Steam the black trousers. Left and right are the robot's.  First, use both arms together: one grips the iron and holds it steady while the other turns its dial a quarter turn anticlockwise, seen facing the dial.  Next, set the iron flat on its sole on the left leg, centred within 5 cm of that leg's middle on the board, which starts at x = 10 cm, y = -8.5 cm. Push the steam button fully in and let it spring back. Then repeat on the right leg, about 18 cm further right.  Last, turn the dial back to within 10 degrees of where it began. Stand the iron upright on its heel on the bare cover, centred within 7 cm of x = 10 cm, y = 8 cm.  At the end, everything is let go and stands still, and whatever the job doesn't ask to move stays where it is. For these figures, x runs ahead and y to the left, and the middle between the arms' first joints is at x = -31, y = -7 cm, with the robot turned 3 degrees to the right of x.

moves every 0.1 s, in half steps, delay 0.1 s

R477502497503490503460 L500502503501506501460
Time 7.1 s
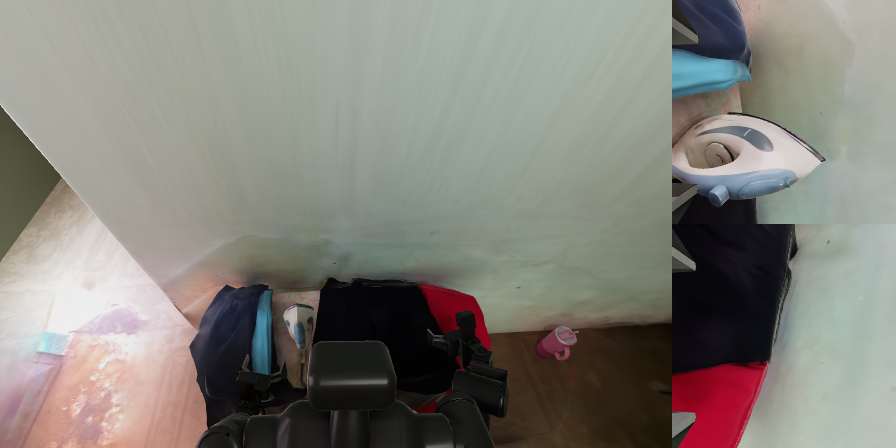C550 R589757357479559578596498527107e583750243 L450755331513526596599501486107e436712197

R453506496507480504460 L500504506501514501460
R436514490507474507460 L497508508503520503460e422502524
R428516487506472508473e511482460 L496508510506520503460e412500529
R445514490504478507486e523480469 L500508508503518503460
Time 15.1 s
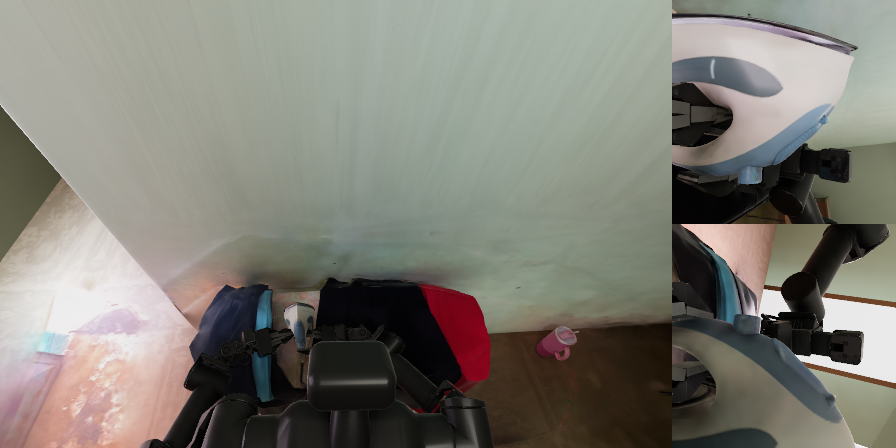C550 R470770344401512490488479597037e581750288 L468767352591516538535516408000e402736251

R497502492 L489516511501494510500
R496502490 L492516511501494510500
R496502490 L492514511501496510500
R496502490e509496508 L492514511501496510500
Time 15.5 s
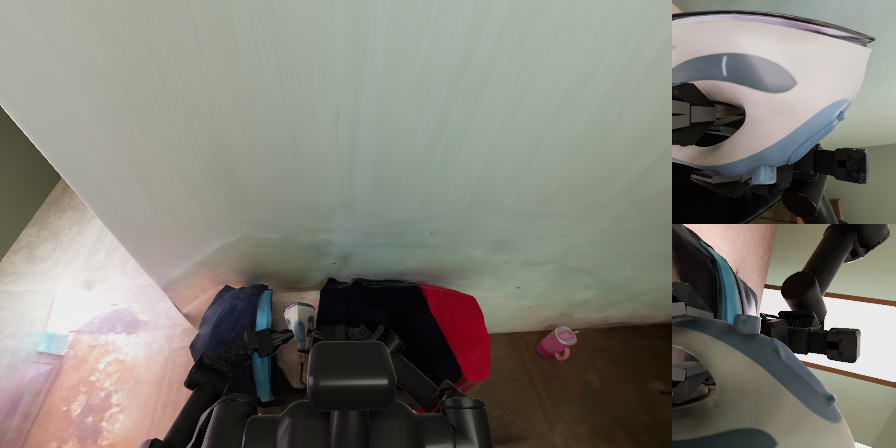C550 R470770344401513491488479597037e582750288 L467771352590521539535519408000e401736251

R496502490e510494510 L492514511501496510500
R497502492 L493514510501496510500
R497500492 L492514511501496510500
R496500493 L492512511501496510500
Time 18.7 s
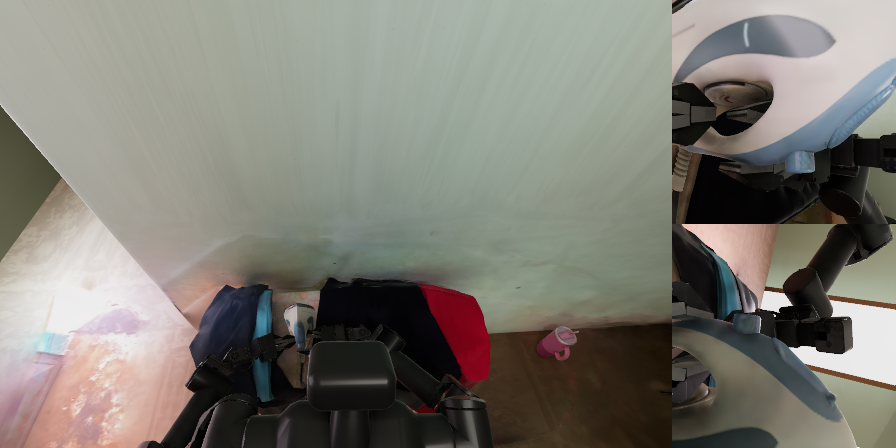C550 R470770343401513489487479597037e584749291 L468778350585534541534525409000e400734249

L487496499
L490496499
L490494499499500496500
L492490497
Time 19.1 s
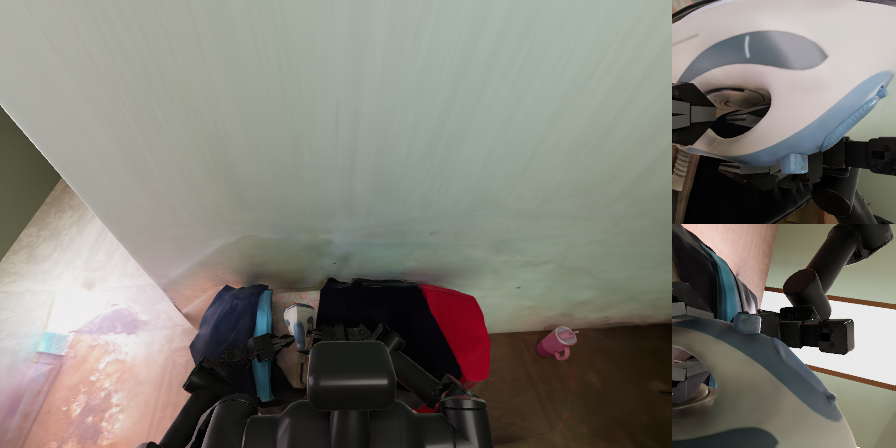C550 R470770343401513489487479597037e584749291 L466777350586531541535524409000e400734249

L490492499500500494500
Re507494507 L490492499
Re509494508 L492498500
L494498500
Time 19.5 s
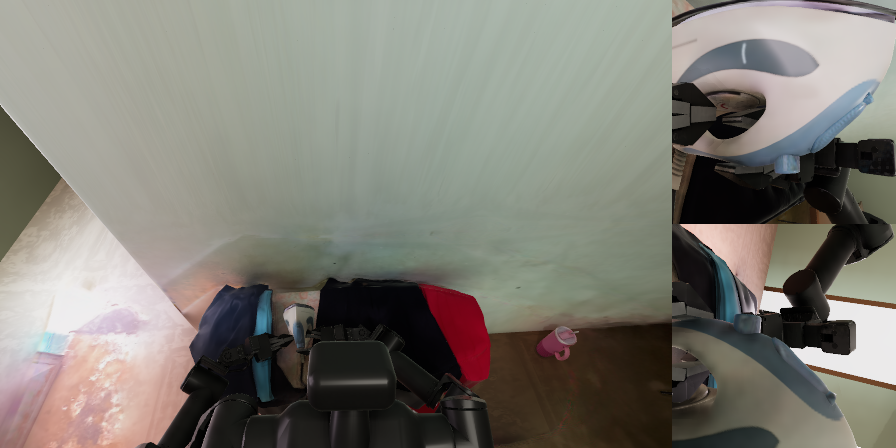C550 R469770343401513489487479597037e584748292 L465775350587529541535522409000e400734249

hold
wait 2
L510502501499502499500
R497500500 L523504506499504499500
L516500516
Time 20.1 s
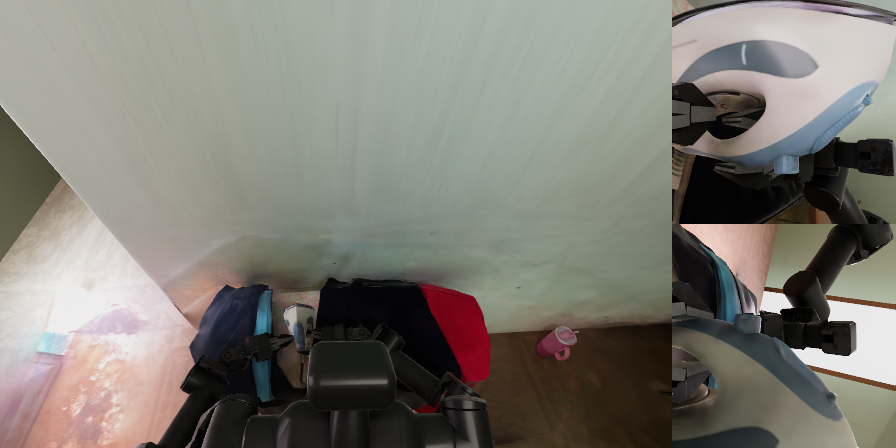C550 R469770343401513489487479597037e584748292 L466775350587528540535522409000e400734249

R497500497 L500496523
R497500494 L493494524
R497500494 L494492520500500497500
R497500492 L493490521
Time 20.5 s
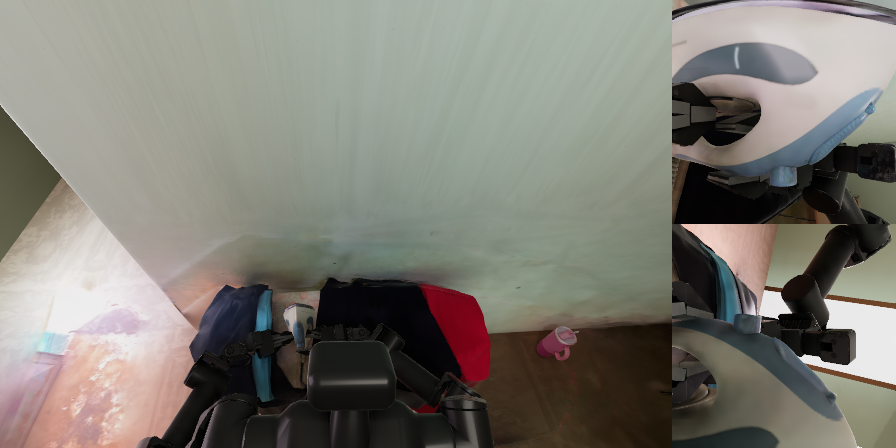C550 R469770343401513490487479597037e585748292 L467775352588529537532521408000e400735252

R497500492 L493486518503496494500
R497500492 L493480516503496494500
R496500490 L493478516503496494500
R496500490 L493476516504496493500
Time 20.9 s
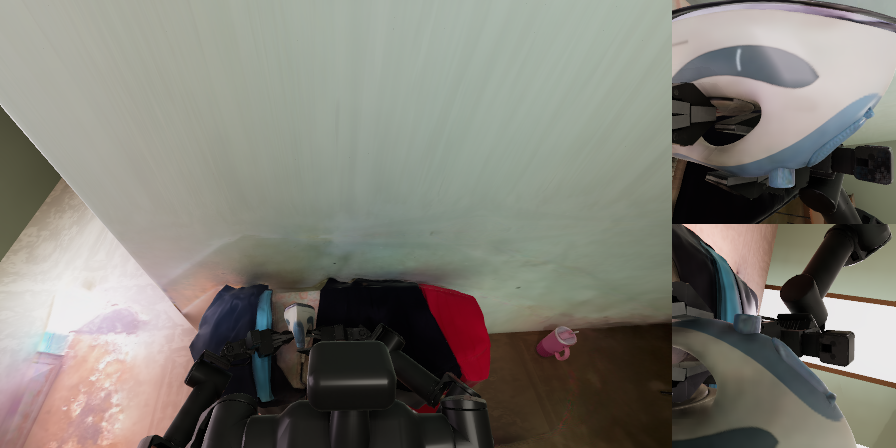C550 R469770344401513491488479597037e585748292 L467775352589527536532519407000e401736253

R496500490 L493474516504496493500
R497500489 L493476516504496493500
R497500489 L493480516503496494500
R497500489 L493484516504496496500
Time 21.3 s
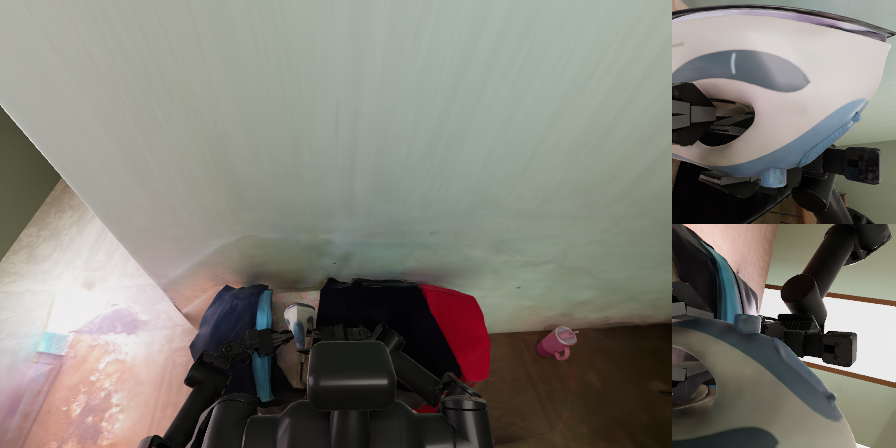C550 R469770344401513491488479597037e585748292 L467773352590524536533517407000e401736253

R497500489 L493486516504496499500
R497500489 L493486516
R497500489 L493486516
R496500490 L493486516
R496500490 L493486516
R497500489 L493486516
R497500489 L493486516
R497500489 L493486516
R496500490 L493486516
R496500490 L493486516
R497500489 L493486516
R497500489 L493486516
R497500489 L493486516
R497500494 L500494497504496501500
R497500497 L507502479506496503500
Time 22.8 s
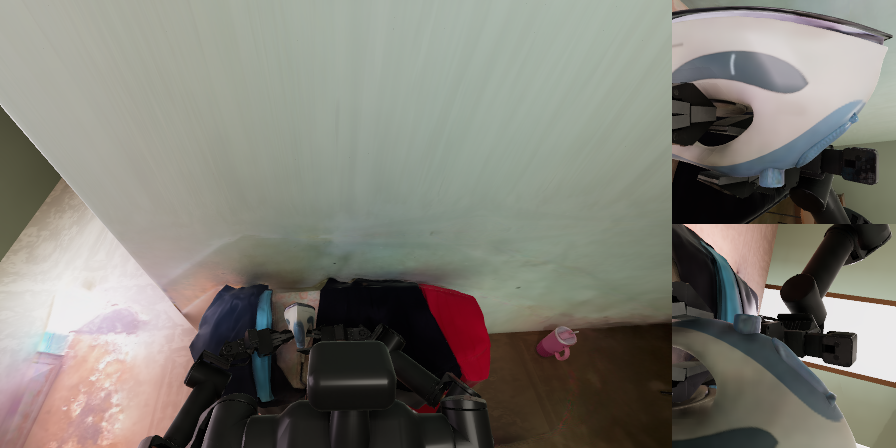C550 R469770344401513491488479597037e585748292 L467773352590523537533518407000e401736252

L480496469
L452494466
R500474497494500500490 L432486472497500503500
R499448496489502500490 L431484473
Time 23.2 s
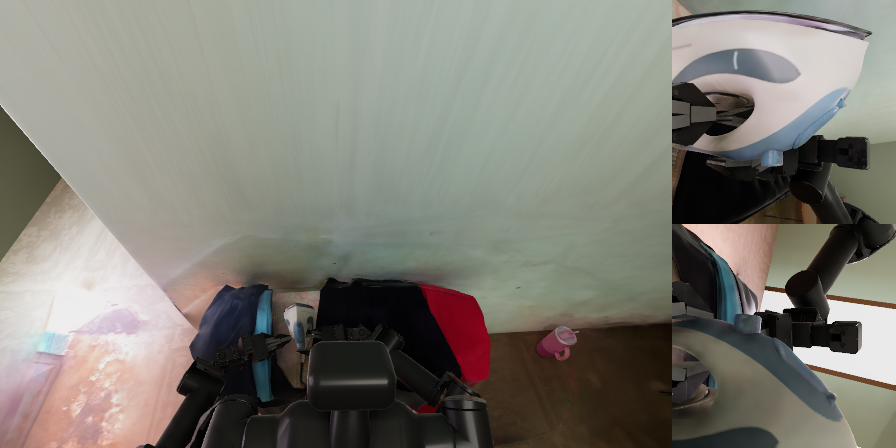C550 R469770343401513490487480597037e585748292 L462770347589523538534520408000e399732248

R499442496492500503490 L446486480
R503424500483502506490 L469486492494498503500
R507410504472504506490 L482482501492498503500
R506426506484504507490 L492486503
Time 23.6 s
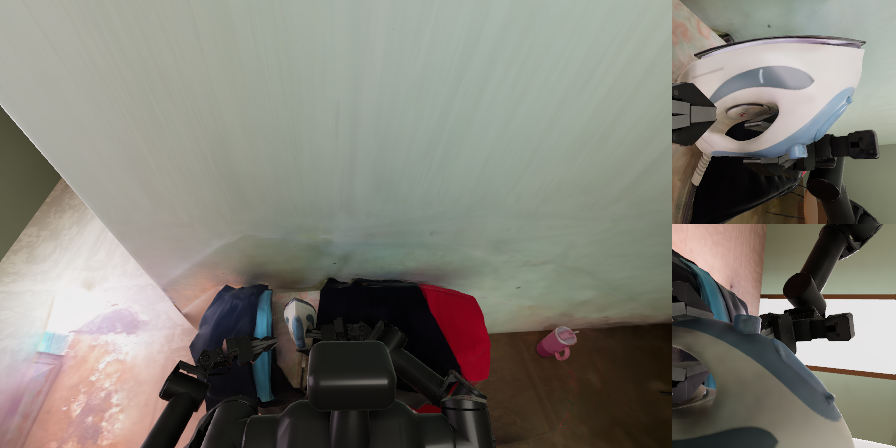C550 R470763341402514488487496599037e589747292 L453767345589525539535518408000e394726245

R507440507484504507490 L504486510497500503500
R514448508472504506490 L514482517493500504500
R520444511467506507490 L518470524493500504500
R521446513469506506490 L520468528493500504500
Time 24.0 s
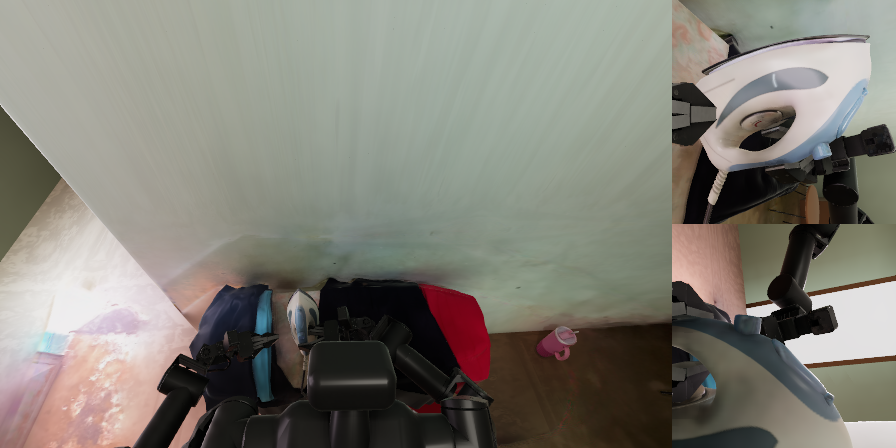C550 R473755342401511488490515598037e591746291 L454764347588529538535514407000e392724246

R525454514467504504490 L524468530490500504500
R527454515467504504490e501502493 L528468531490500504500
R528458520469506506490e497504492 L533466532492502506500
R527460521467506507490 L534466534492502506500
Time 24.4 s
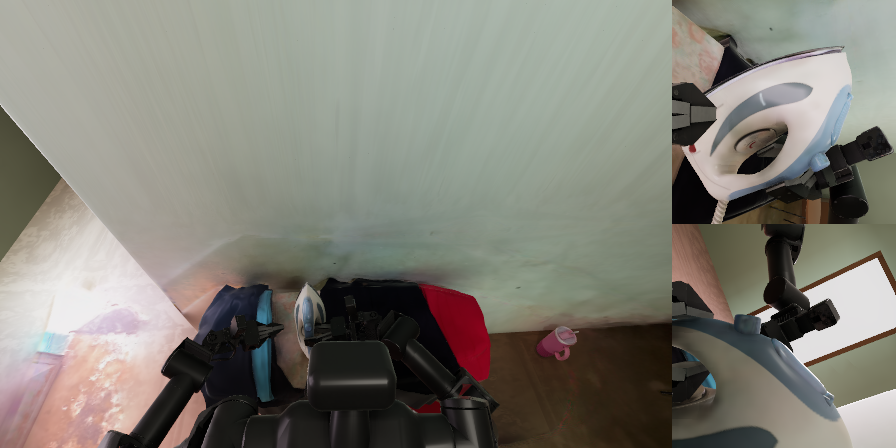C550 R478751343401509488493541591037e593746290 L458759353587535536535508407000e388721252

R528466523466506506490 L535464535492500506500
R528470525467506504490 L535466535492500506500
R530476527467506504490 L537466537492502506500
R530480527466506506490 L537466540492500506500
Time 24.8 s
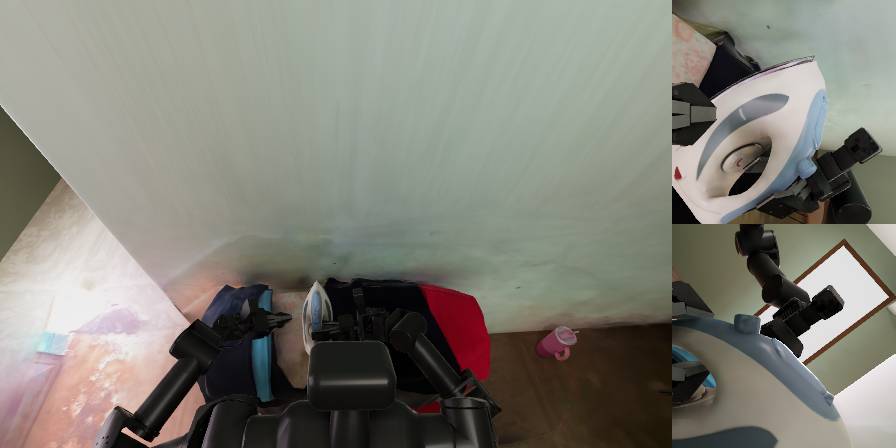C550 R484748346401506490496563577037e594746290 L465753359585541533536501407000e387720262

R530484530466506506490 L538464541493500504500
R528486531466506506490 L541466541493500504500
R530490532466506506490 L547468541493500504500
R530490535467506507490 L551468539493500504500
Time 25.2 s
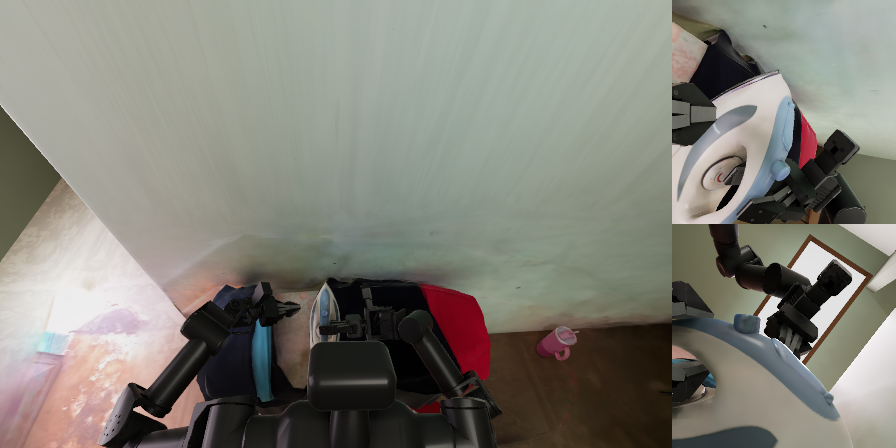C550 R490750350400503492498582558037e593746291 L472749366583547530536495407000e389722274

R528490534467506504490e480504511 L561472535493500504500
R526486534467506504490e480502514 L569476535493502504500
R516476527480504509490 L551480523
R516480527483504509490 L550484521497500500500
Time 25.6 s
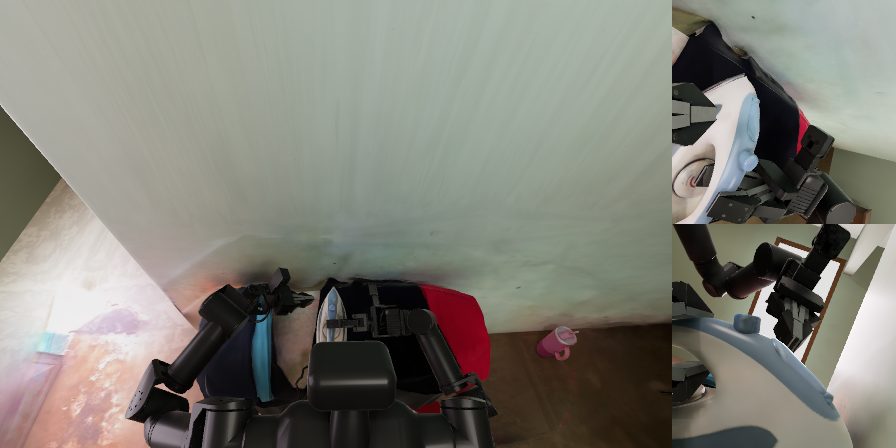C550 R495752354400502495500593537037e591746293 L483746372581552527536490407000e396726288

R516484527476504507490 L558494521494498503500
R514484525480504506490 L558492515
R513488527479504507490e511486523 L559496517496502501500
R514492528473504507490e516482527 L564506518494500503500
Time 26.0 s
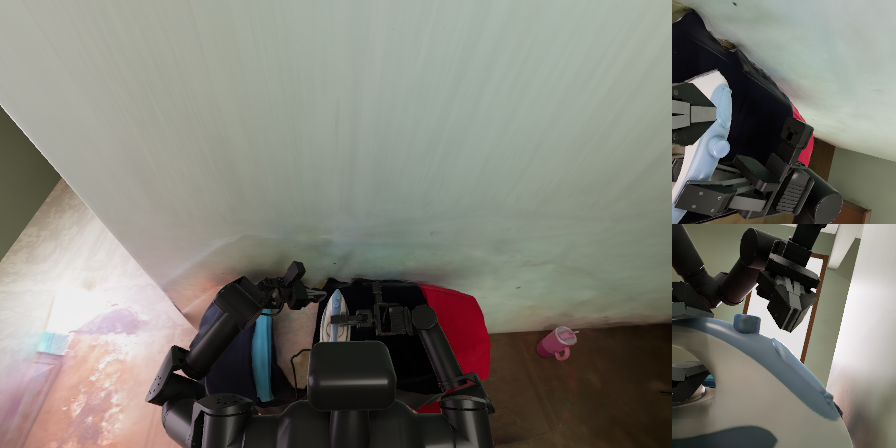C550 R498753358400501497500598521037e590745295 L493745376581554525537488408000e403729297

R513500524480502503490 L559504511
R510508521482502504490 L545512508497500500500
R507510521480504506490 L537522508496498501500
R504514521480504506490 L535524507
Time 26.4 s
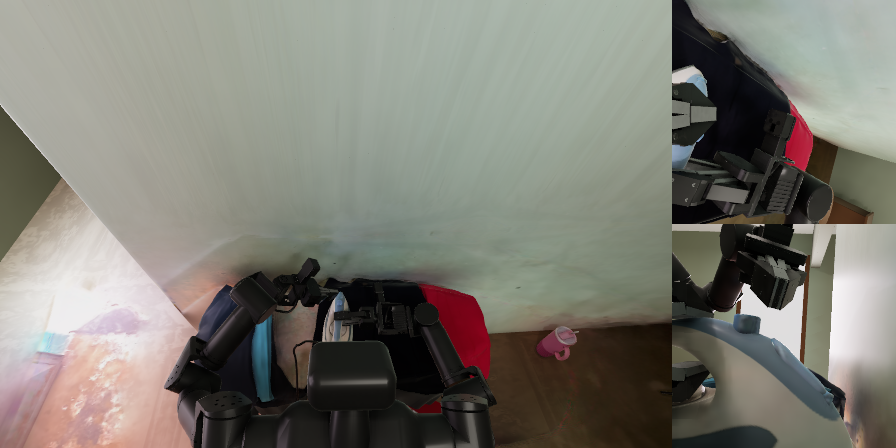C550 R501758361400501498501600505037e591743299 L503747378580555524538486408000e411731303

R500506517486502506490e506486520 L523520506499500501500
R497498514492502506490e509486520 L511518503
R500496511494502506490 L506514503
R500494511496502507490 L504512501
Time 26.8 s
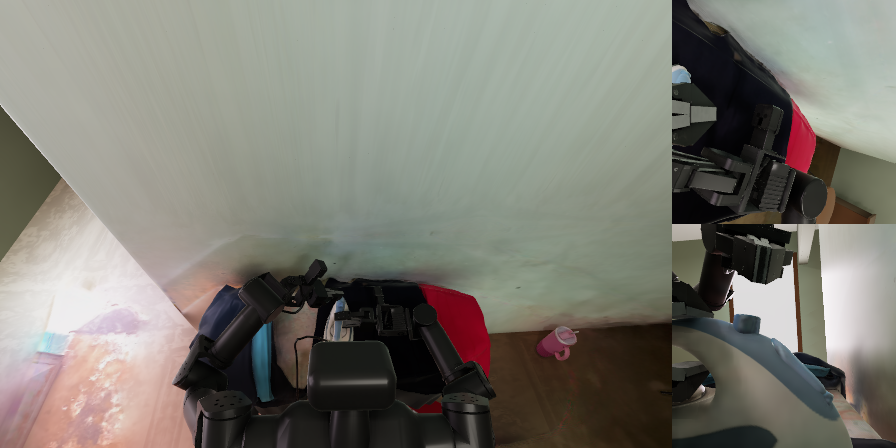C550 R501764362400501500501600495037e591741301 L507750379579556524538485409000e414733304

R500490511499500507490 L503514500497500500500
R497492508 L503514500
R499496510 L501514501
R497500508e509490508 L503514500
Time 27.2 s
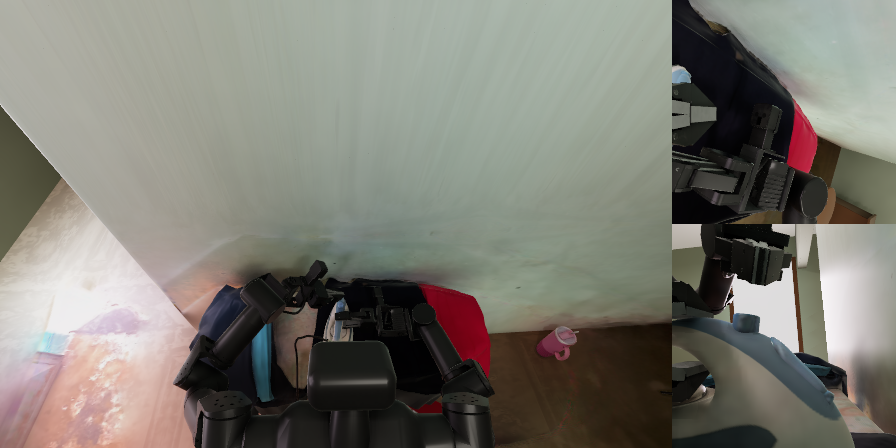C550 R501765363400498499498600493037e591741302 L507752379580556523538484409000e415733304

R497502508e511490508 L501516499
R500504506 L501512499
R500504506 L500508500
R500504506 L499504501
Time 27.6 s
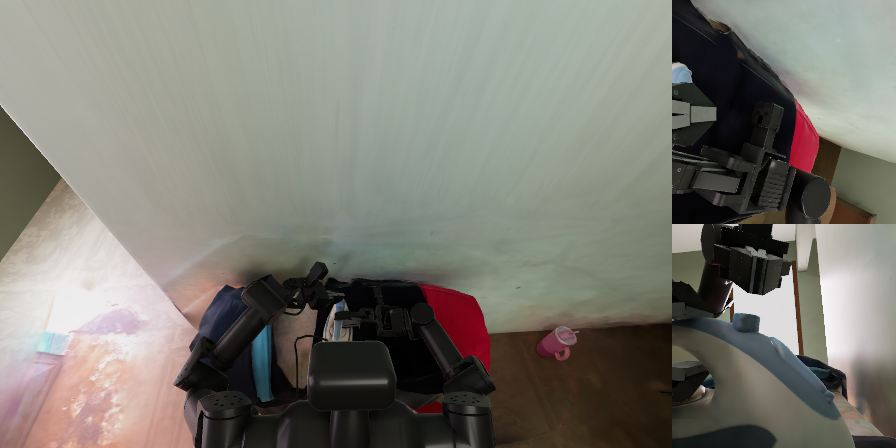C550 R501765363400497499497600493037e592740304 L508754379580556523538484409000e415734304

R500502506
R500502506
R500504506
R500502506
R500502506
R500502506
R500502506
R500502506
R500502506
R500502506
R500502506
R500502506 L500510494500500503500
R500502506 L500516489
R500502506 L501514490
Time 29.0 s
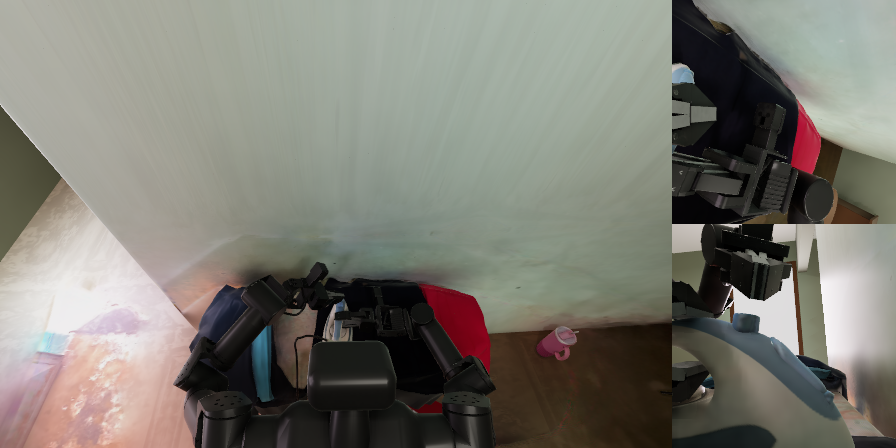C550 R501765363400497499497600493037e592740304 L508756379579557523538484409000e415734303

R500502506 L500512494
R500502506 L500512497
R500502506 L499516496
R500502506 L499516496
